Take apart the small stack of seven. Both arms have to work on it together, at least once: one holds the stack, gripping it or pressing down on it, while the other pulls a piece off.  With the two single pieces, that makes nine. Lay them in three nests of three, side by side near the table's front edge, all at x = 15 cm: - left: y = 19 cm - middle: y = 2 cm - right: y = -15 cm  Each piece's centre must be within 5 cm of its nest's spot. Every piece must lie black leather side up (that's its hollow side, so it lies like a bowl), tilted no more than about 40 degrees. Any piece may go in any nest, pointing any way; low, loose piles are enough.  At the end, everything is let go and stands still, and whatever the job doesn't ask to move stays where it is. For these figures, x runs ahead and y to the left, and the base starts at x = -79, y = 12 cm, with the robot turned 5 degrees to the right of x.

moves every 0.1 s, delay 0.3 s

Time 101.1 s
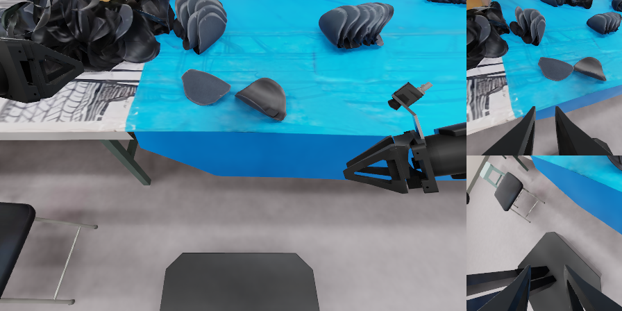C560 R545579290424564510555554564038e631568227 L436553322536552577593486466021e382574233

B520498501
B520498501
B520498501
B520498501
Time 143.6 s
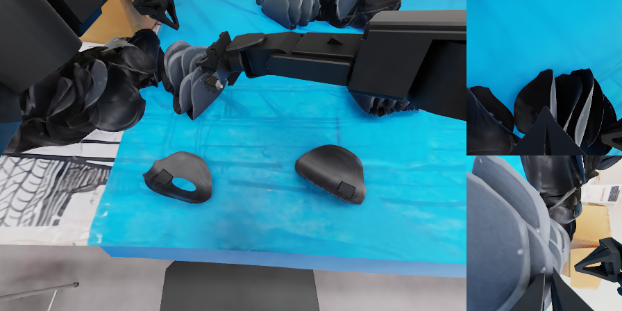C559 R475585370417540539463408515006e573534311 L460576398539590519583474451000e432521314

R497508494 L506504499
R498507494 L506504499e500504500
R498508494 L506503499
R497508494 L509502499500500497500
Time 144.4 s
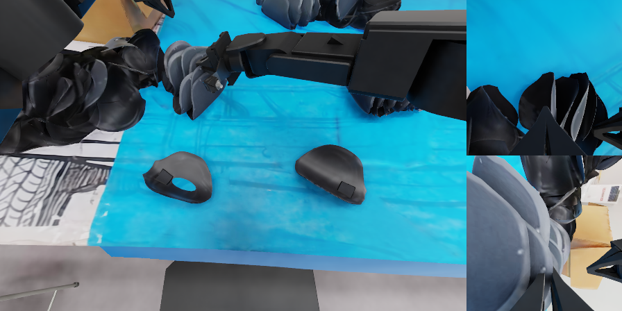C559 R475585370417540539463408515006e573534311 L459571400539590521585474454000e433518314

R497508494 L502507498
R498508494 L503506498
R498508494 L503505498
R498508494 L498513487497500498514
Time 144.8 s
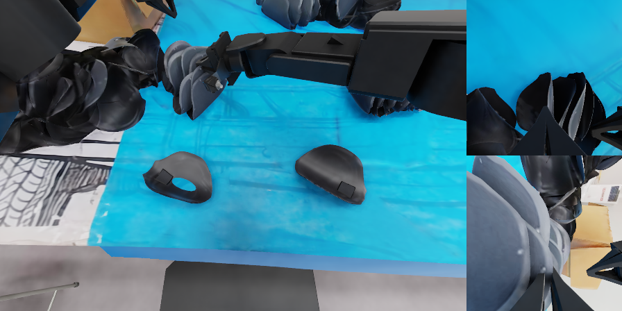C559 R475585370417540539463408515006e573534311 L460571400540590520584474452000e432518314

R498508494 L493520476496500497512
R498508494 L490527467495504497521
R498507494 L495531464494504496512
R498508494 L513529480497504497507
R499507495 L524527492500505498500
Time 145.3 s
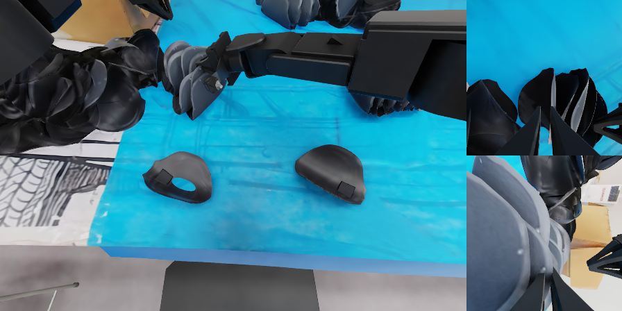C559 R475585370417540539463408515006e573534311 L453575394540590518585472456015e422521310

R499508495 L521523498499502498500
R499508495 L516524498497501499500
R499508495 L508525499
R499508495 L507526499
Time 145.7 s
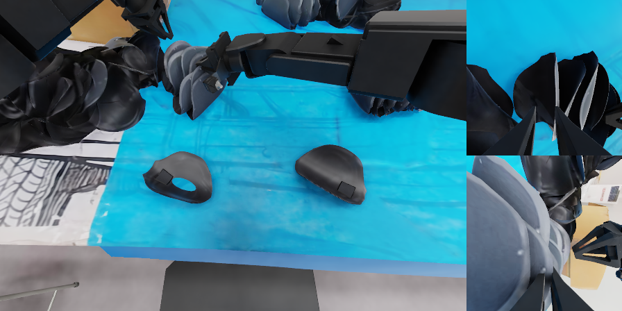C559 R475585370417540539463408515006e573534311 L456581391542589517583469453021e416527308

R499508495 L507523497
R499508495 L506521496
R499508495 L505519497
R499508495 L507520496
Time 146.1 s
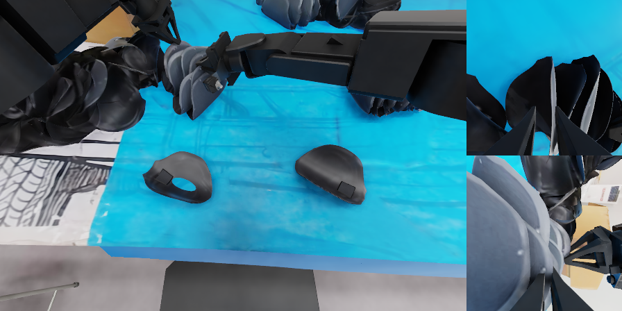C559 R475585370417540539463408515006e573534311 L460586391543589516582469453021e420529309

R499508495 L508521496
R499508495 L508521496
R499508495 L506519497
R499507495 L504516496
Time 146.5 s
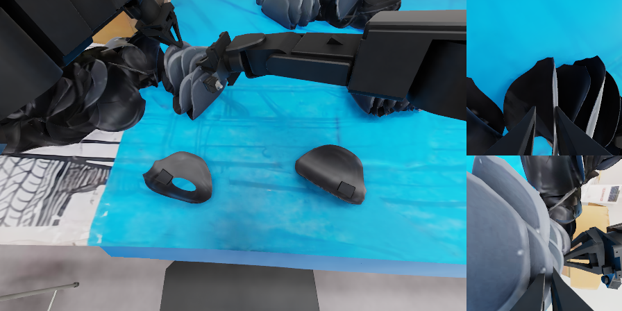C559 R475585370417540539463408515006e573534311 L460588392543589517583469453021e422529310

R499508495 L504514495
R499508495 L503513495498500499478
R499508495 L504513495498500499478
R499508495 L503513495498500500490
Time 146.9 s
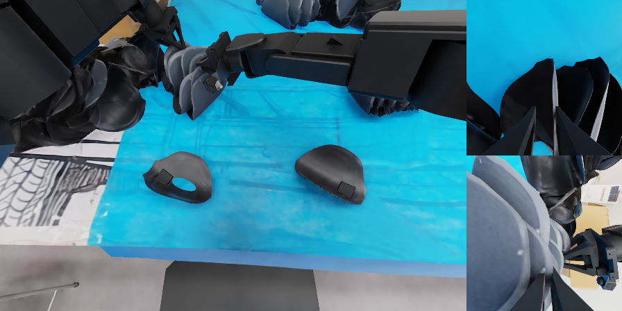C559 R475585370417540539463408515005e573534311 L461589392543589516583469453021e424530310

R499508495 L503512495
R499508495 L503512495
R499508495 L503512494
R499508495 L503512495
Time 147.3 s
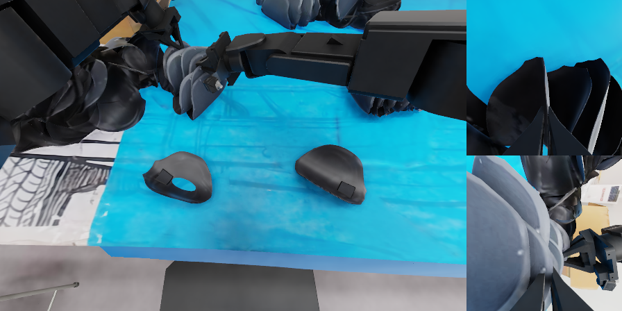C559 R475585370417540539463408515006e573534311 L462590392543589516582468453003e424530310

R499508495 L503513494
R499508495 L503512495
R499508495 L503512494
R499508495 L503512495
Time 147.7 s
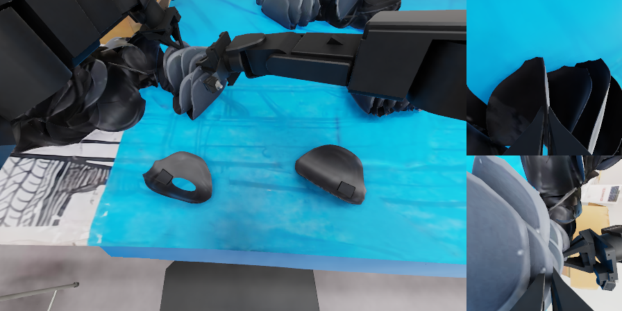C559 R475585370417540539463408515005e573534311 L462590392543589516583468453003e425530311

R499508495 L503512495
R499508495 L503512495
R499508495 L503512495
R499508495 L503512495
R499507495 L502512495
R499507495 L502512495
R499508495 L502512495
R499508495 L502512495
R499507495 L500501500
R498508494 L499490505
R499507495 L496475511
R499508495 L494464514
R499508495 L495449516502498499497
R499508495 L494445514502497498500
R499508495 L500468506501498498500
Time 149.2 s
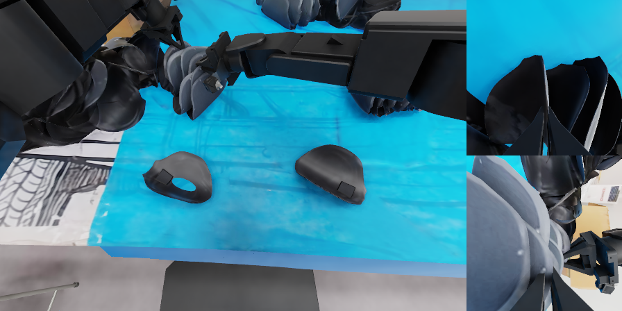C559 R475585370417540539463408515006e573534311 L462588393542590512582468452002e428528312

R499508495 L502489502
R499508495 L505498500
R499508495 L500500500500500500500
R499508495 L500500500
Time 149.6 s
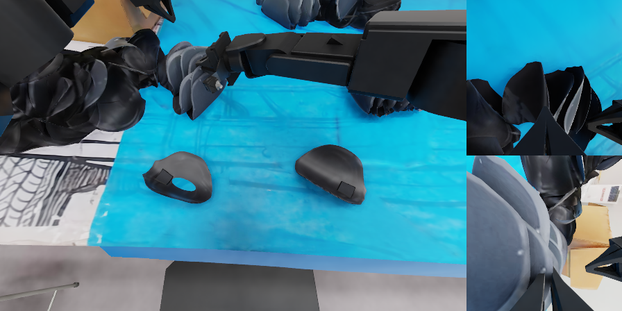C559 R475585370417540539463408515006e573534311 L460572397541590515583469455000e430519313

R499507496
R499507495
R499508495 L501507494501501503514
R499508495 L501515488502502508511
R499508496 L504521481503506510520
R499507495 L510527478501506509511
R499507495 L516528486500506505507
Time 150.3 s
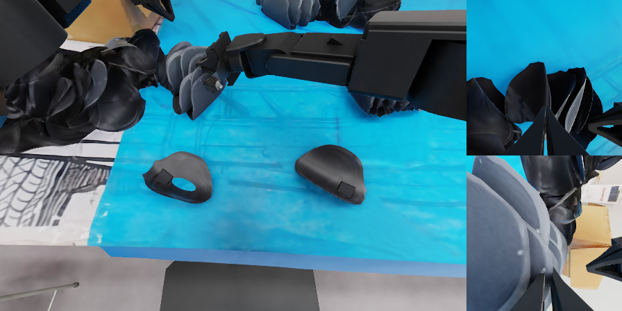C559 R475585370417540539463408515005e573534311 L458572397538591517586473456005e427520312

R499507495 L517527495500505501500
R499508495 L510521499
R499507495 L507522499
R499508495 L504522501
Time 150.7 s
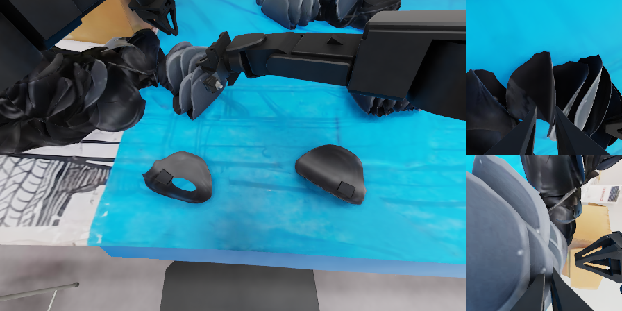C559 R475585370417540539463408515005e573534311 L459579392529594519586483452020e420523310

R499508495 L503520500
R499508495 L505520499
R499508495 L505517500
R499507496 L505517499
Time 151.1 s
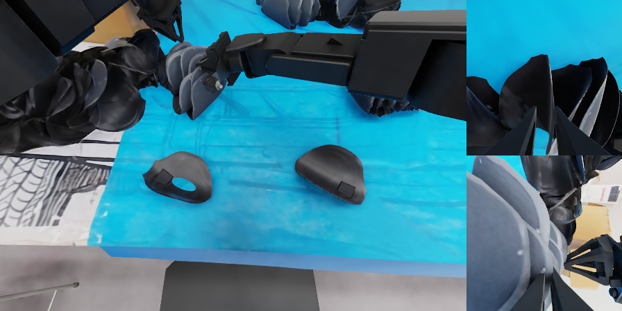C559 R475585370417540539463408515005e573534311 L461585393529594519585483451020e423525311

R499508495 L504515498
R499508495 L503514498
R499507495 L503514499
R499508495 L504515498
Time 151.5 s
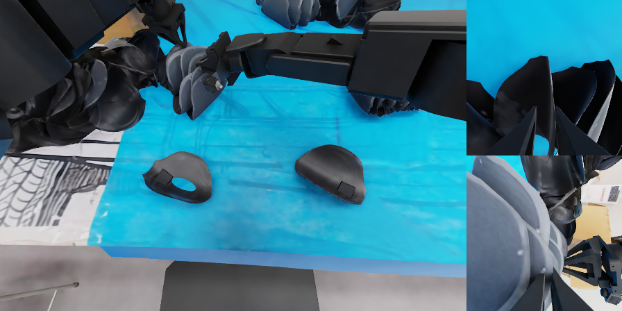C559 R475585370417540539463408515005e573534311 L462588394529594519585483451020e426527312

R499507495 L505517498
R499508495 L504514498
R499508496 L503511497
R499508496 L502509497
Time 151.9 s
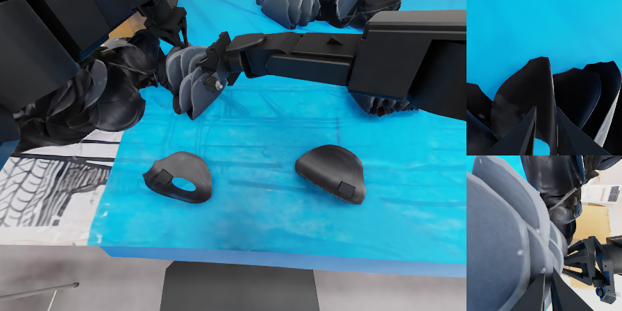C559 R475585370417540539463408515005e573534311 L463591394529594519585483451020e428528312

R499507495 L502508497
R498507494 L502508497
R498507495 L502508497
R499508495 L502508497
R499508495 L502507497
R499508495 L501504499
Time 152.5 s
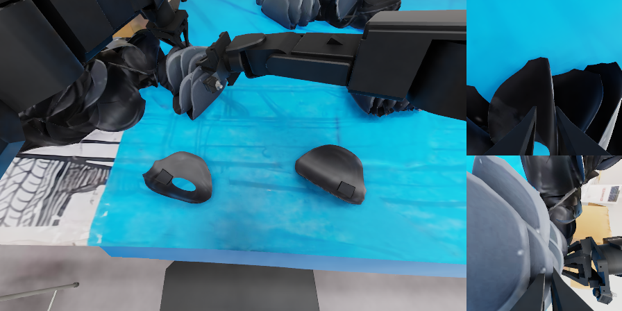C559 R475585370417540539463408515005e573534311 L463592394529594518585483451020e429528312

R499507495
R499507495
R499508495
R499508495
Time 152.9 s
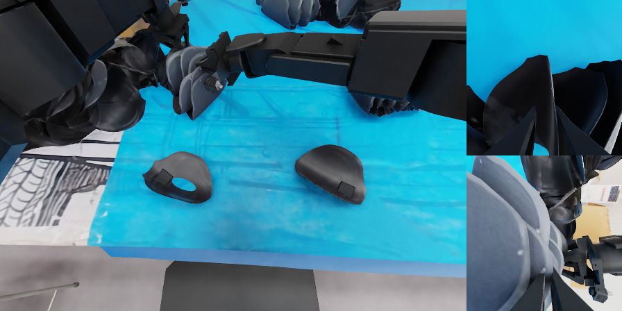C559 R475585370417540539463408515005e573534311 L463594394529594517586482451020e430529312

R499507495
R499508495
R499507495
R499507495
R499508495 L501501500500500500491
R499508495 L502503500500500500491
R499507495 L502506501500500500492
R499507495 L500509501
R499508495 L499507500
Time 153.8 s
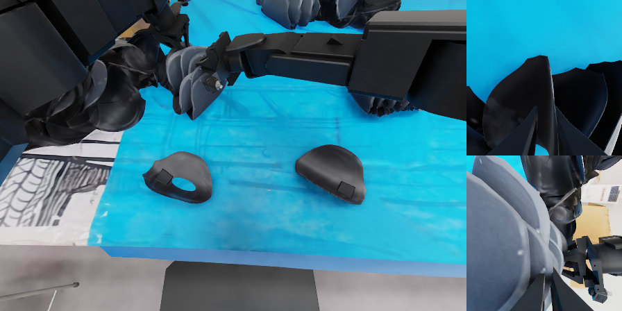C559 R475585370417540539463408515005e573534311 L464594394529594518585483451011e431529313

R499507496 L497505499
R499508496 L497502499
R499508495 L497501500
R498507494 L497501500
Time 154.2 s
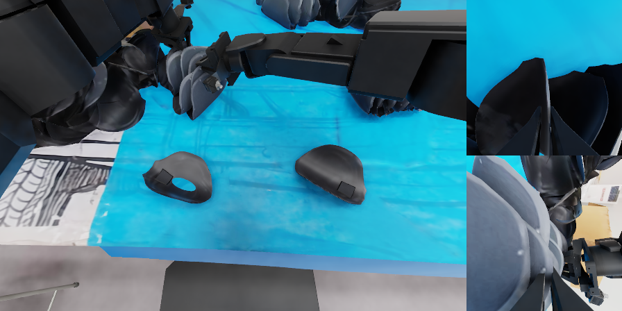C559 R475585370417540539463408515005e573534311 L465596394530594517585482451009e433530313

R498507494 L497501500500499500490
R499508495 L496501500500499500490
R499508496 L496501499
R499508496 L497501499
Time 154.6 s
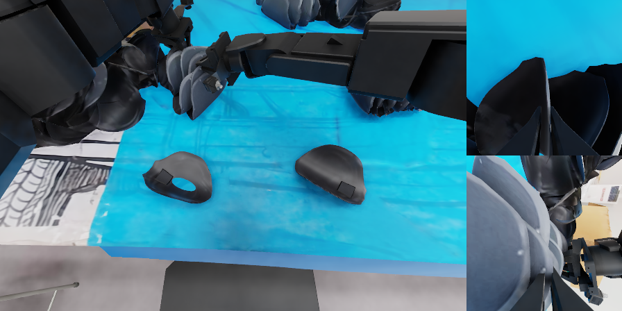C559 R475585370417540539463408515005e573534311 L466596394530594518585482450006e433530313

R499507495 L497500499
R498507494 L497500499
R499507495 L497500500
R499507495 L497500500
R499507495 L496500500
R499508495 L495500500
R499508496 L496500500
R499507496 L497500500
R499507495 L497500500
R498507494 L496500500
R499507495 L497500500
R499508495 L497500500
R499507496 L497500500
R499508495 L497500500
R499508495 L501498501502500499498
R499507495 L504497503504500498498
R499507495 L507494505506501496498
R499507495 L509492507508501495498
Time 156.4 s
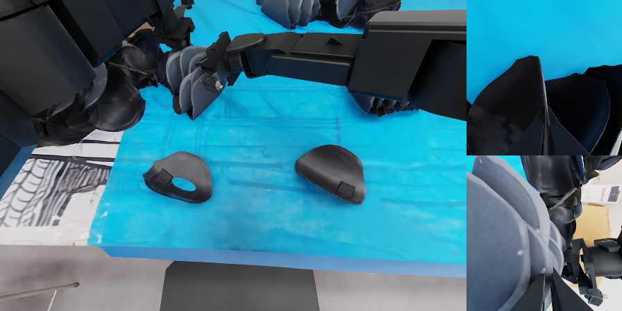C559 R475585370417540539463408515005e573534311 L466596395530594518585482451002e432530313

R499508496 L511489508510502495498
R499508496 L512486508510502494498
R499508495 L513482508511502493498
R498507494 L514479509511502493498
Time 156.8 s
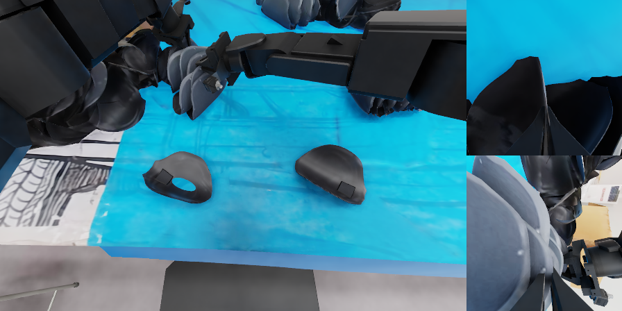C559 R475585370417540539463408515005e573534311 L467593398534590529585484450002e430530312

R499507495 L510470506508502495498
R499507495 L507461505506501496498
R499508495 L505447502505502497498
R499508495 L503434501504502498498
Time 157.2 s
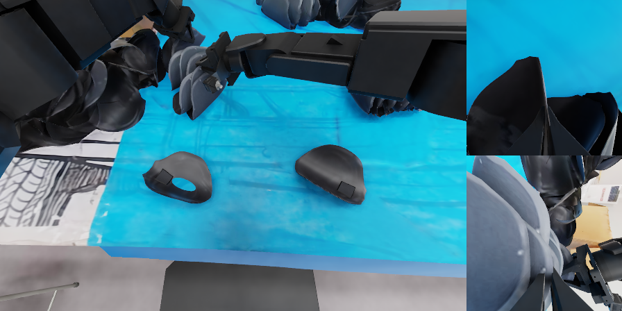C559 R475585370417540539463408515005e573534311 L469589401539583539584485448002e426530311

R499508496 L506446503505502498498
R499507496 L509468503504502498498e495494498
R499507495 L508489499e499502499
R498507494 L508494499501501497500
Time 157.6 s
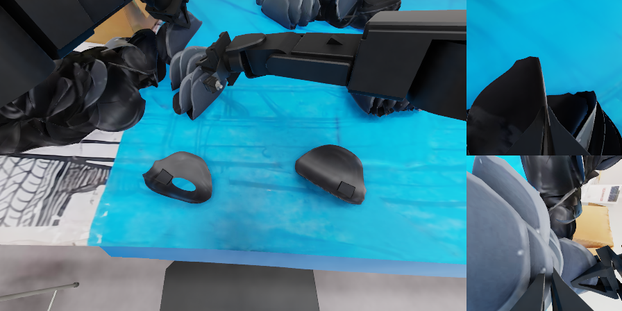C559 R475585370417540539463408515005e573534311 L468575401540582541584485448001e421526310

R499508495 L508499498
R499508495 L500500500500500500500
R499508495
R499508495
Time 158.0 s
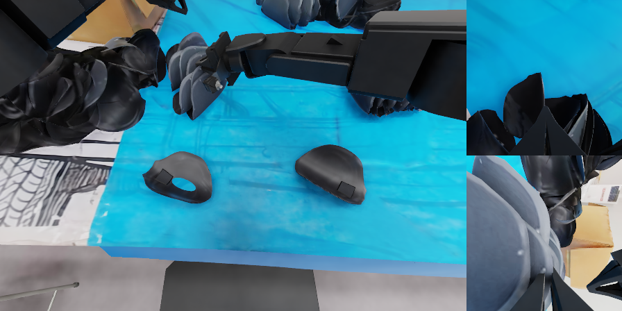C559 R475585370417540539463408515005e573534311 L468570402540581543584486447000e419524309

R499508495 L502498500
R499507495 L496505492497501500514
R499507495 L489513483493501502510
R499507495 L484519478492501503519
R499507495 L483519477492502503511
R499507496 L497519488495503502507
R499508496 L509520500
